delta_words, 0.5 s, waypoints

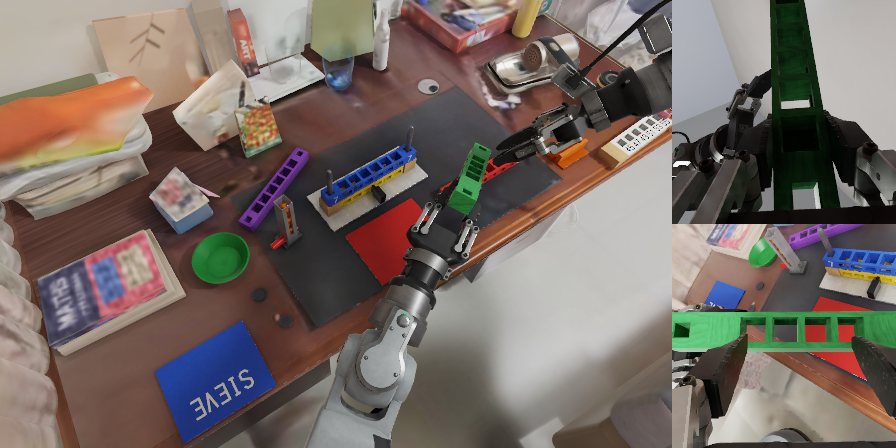R 246 516 436, -77 63 -2, 37 48 79, 73. L 191 530 384, 50 -19 85, -87 -12 48, 32. Camera 814, -1 86 52, 100 1 0

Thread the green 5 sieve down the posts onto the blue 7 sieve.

R right 18 up 15 away 3 tipaway 0 L left 30 down 20 away 30 tipnear 9 cw 4 tipleft 2 close 32
